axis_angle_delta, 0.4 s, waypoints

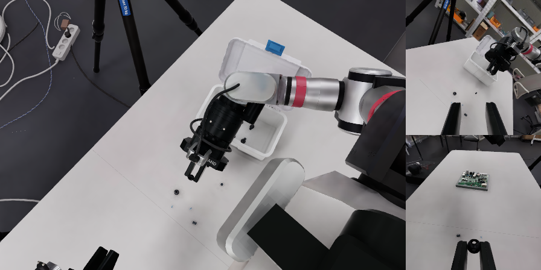R 253 -71 207, -11 88 -47, 99 12 0, 14. L 276 184 272, 26 -92 -30, -69 -40 61, 28. Camera 151 19 940, 19 -24 -95, -78 -62 0

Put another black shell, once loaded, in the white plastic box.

right position: 2.2 -4.7 3.1; rotation: 0.18 0.70 -0.69 26.8; gripper: 0.0
left position: 0.0 0.0 0.0; rotation: -0.71 0.09 -0.70 0.1; gripper: 2.8
